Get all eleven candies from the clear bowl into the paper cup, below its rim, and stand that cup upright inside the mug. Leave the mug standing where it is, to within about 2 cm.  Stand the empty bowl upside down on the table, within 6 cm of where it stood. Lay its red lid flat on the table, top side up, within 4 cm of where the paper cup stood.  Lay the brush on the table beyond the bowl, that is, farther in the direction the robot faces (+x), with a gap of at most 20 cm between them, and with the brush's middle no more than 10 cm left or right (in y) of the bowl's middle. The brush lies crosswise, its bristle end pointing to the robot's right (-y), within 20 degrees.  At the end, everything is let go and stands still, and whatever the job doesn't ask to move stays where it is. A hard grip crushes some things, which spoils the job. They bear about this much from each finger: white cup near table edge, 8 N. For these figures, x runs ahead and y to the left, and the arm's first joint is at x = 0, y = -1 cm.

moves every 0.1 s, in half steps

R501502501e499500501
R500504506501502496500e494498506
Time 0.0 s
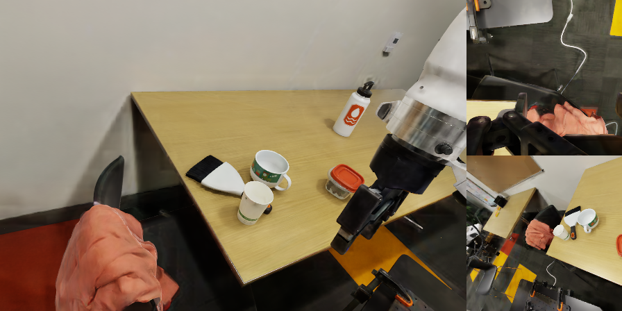C535 R572581323492598480422481441088e684483293

R502510510504506493500e488494510
R503516520505512489500e481492517
R502520530510516484500e472488526
R501524537511520480500e463484533
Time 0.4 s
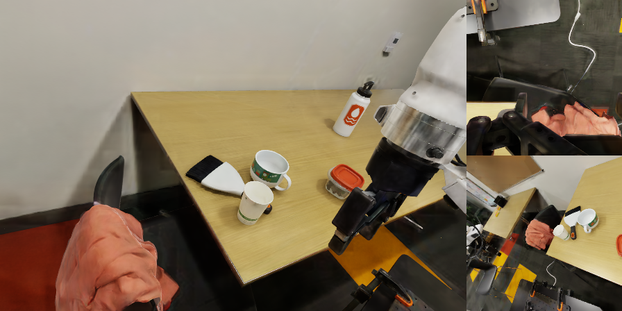C535 R574584326496598482418487444088e682482294

R497528544514524477500e453482544
R491532550516526477500e442480549
R489536555519530474500e432480557
R487542563523532473500e424482560
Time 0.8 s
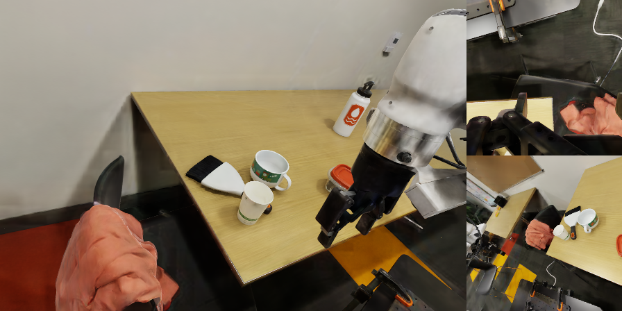C535 R575589333507599491411502455088e675480300

R485546568528534474500e415484563
R482552574531536474500e409488563
R481554578535536475500e402492564
R478558584538536478500e398498563
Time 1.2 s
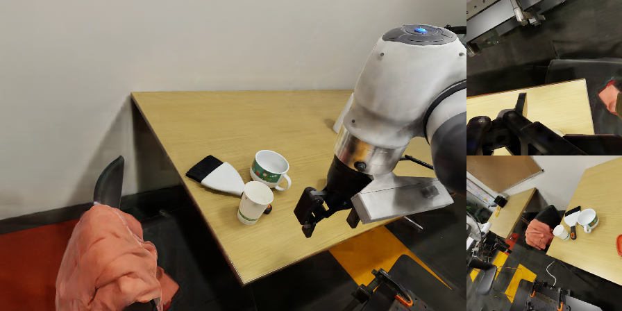C535 R575596344520598505406520473088e665479307

R475560587541536481500e394504562
R472564590543534483500e390510561
R470566590546534486500e387516558
R465568591549530489500e385522554
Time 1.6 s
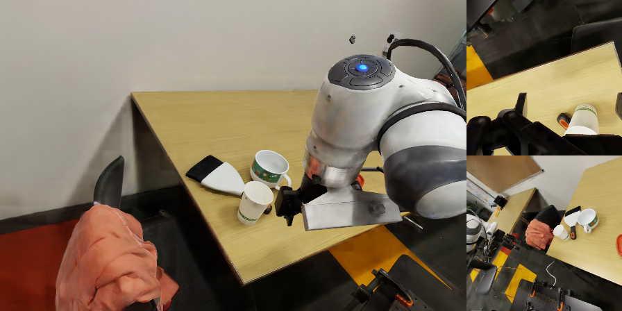C535 R574605357530593522406532495088e651480315

R462568591551528493500e385528548
R460568591552526497500e386534544
R457570589552522503500e388540539
R457568586552518506500e392544535
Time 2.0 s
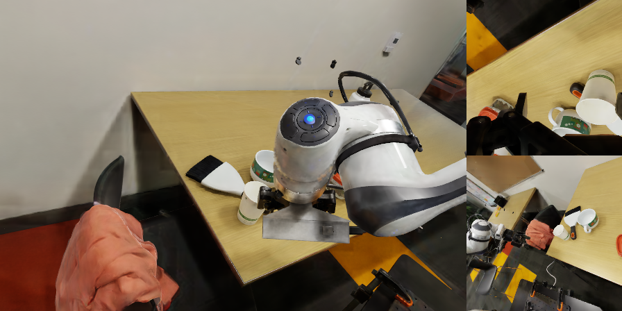C535 R571615370536583542407533515088e637484321

R455568582550514509500e395548529
R454566577548512510500e399552525
R452564570546508513500e404554519
R451562566543506516500e410554516
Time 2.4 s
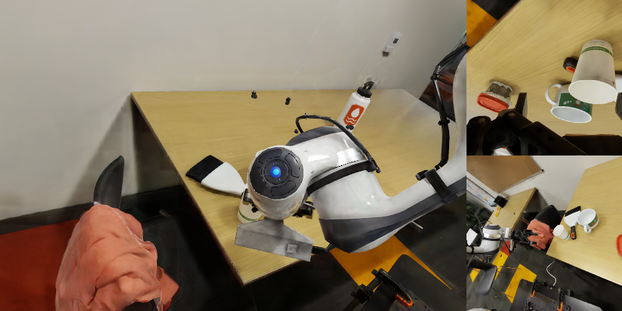C535 R567624381535573559407523527088e624490325

R453560560540502516500e418554513
R456556555536500518500e425554509
R457552548531498516500e434550506
R460546542527498515500e441546504
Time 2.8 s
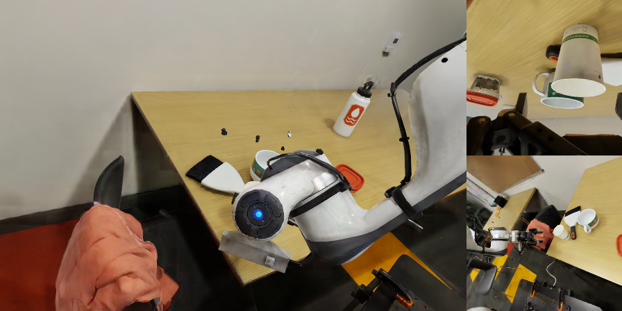C535 R562632388531564571406511531088e614496326

R463540536523496514500e451542503
R467532529519496512500e459536500
R472524523514496511500e467528499
R478516517512496508500e477520498
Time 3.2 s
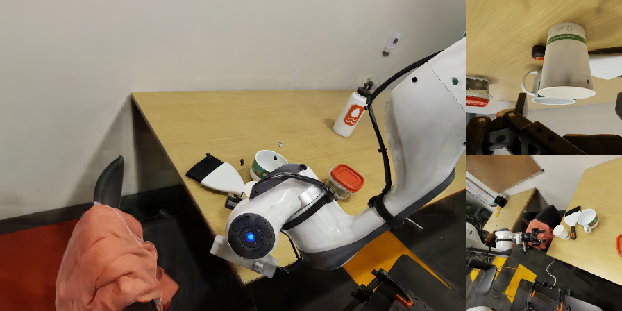C535 R559637391527559576405503531088e609501327

R480510512506496506500e486512497
R485504510504498504500
R487502507
R489500506
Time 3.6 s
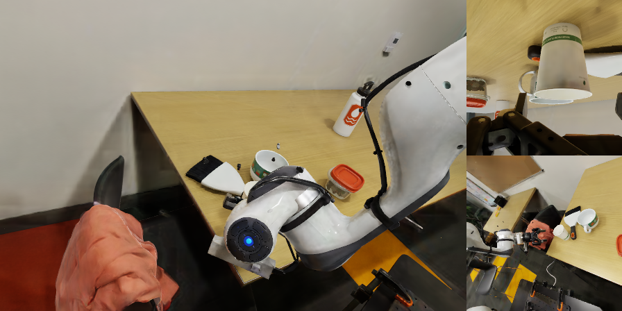C535 R558638392526558577405501531088e608502327

R489502506
R490502504
R490502504
R494502503
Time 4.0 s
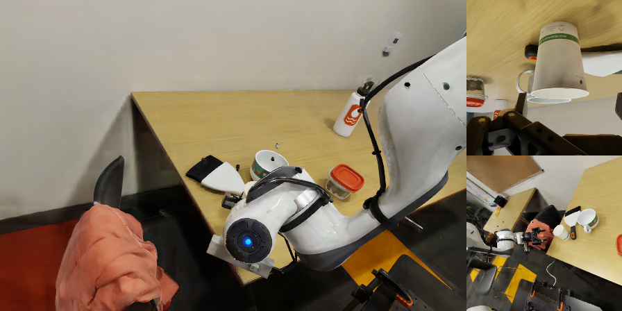C535 R557638393525557578405501530088e607502326

R496502502
hold
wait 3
R506508508
R510516515
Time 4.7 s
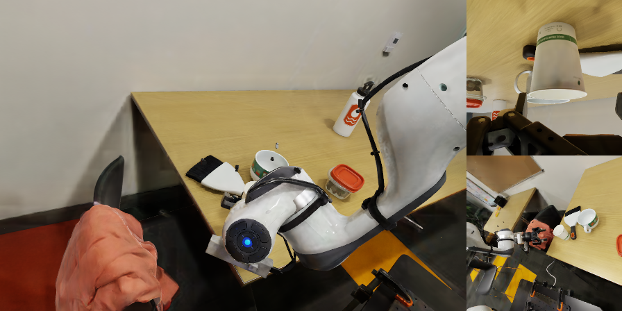C535 R557638393524557578404500530088e607503327

R516534532
R524548545
R525556557
R524556562
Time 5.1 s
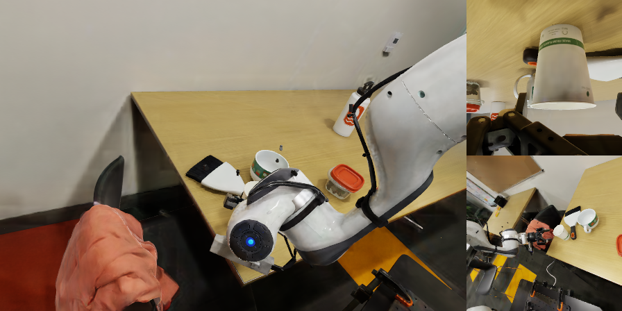C535 R560644399524557579404500529088e604506329

R515544551
R509536542
R506530534
R505526530
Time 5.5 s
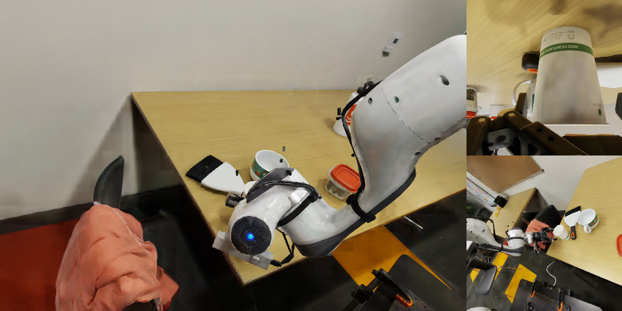C535 R563649406524557579404500529088e602510332

R505524527
R505520524
R503516517e492512503
R505514515e493510502
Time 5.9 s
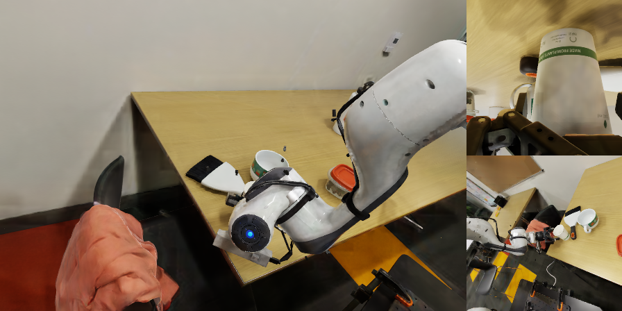C535 R563652409524557578404500529088e601512334

R503512514
R503512514
R503514514
R502510510
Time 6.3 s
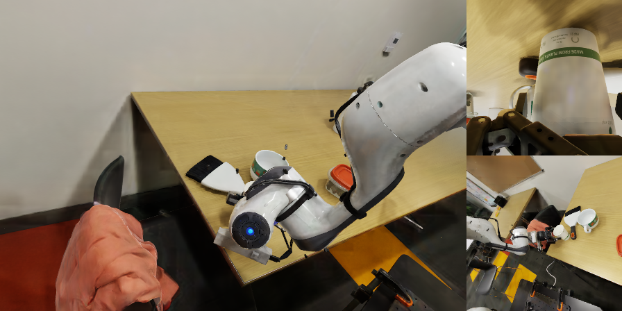C535 R564653411525557578405500530088e600513334

R500508506
R500506503
hold
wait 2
R500502500499500501495
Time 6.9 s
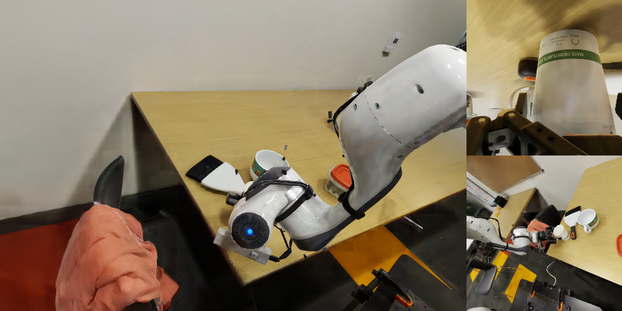C535 R564654412524557578404500530087e600514334

R500502500500500500495
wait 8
R501490499
R501480499
R501450499
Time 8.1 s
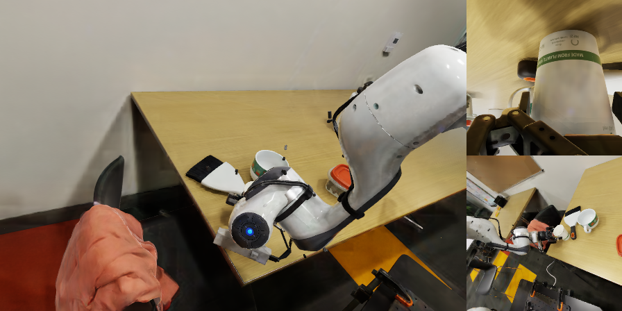C535 R564654412524557578404500530083e600514334

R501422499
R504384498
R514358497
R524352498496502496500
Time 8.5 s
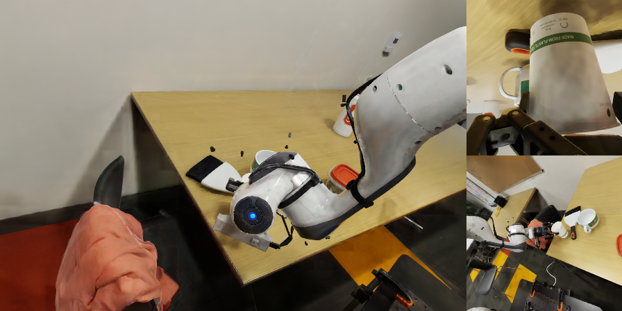C535 R560641415522556580404498528083e605507333

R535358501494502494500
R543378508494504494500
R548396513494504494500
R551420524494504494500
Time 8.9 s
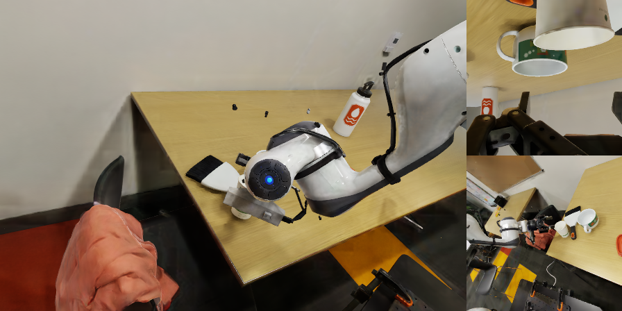C535 R562624419522555580404497528083e615498332

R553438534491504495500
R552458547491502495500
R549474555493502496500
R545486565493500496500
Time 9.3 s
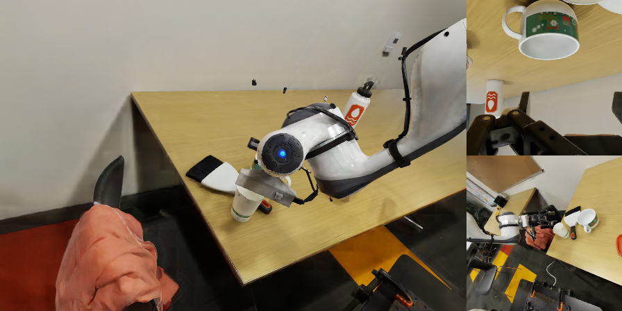C535 R568618428525556579405499531083e620495334

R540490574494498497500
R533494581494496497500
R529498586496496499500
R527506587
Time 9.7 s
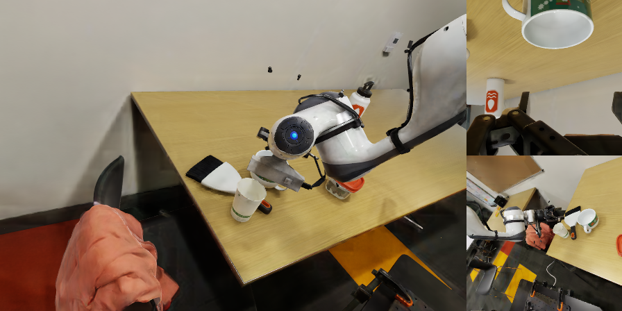C535 R575616441525557578405498531083e621495338

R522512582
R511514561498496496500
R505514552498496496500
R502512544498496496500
